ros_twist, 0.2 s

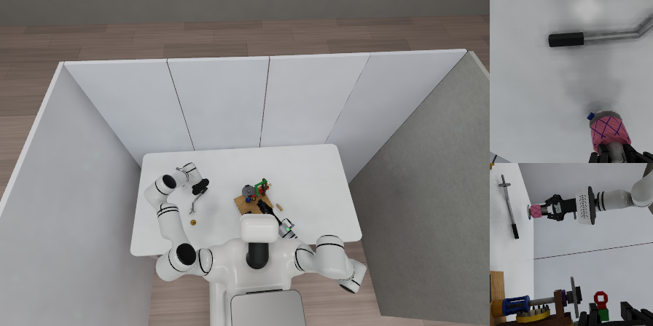R 291 -60 189, 81 59 3, 3 -10 99, 31. L 481 356 97, 34 36 -87, -72 69 0, 23. Camera -120 43 1356, 48 -3 -88, -4 -100 1

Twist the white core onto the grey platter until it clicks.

right_twist: {linear: {x: -0.022, y: -0.062, z: 0.002}, angular: {x: -0.11, y: 0.05, z: -0.11}}
right_gripper: {position: 0.032}
left_twist: {linear: {x: -0.020, y: -0.050, z: 0.093}, angular: {x: -0.05, y: 0.01, z: -0.18}}
left_gripper: {position: 0.000}
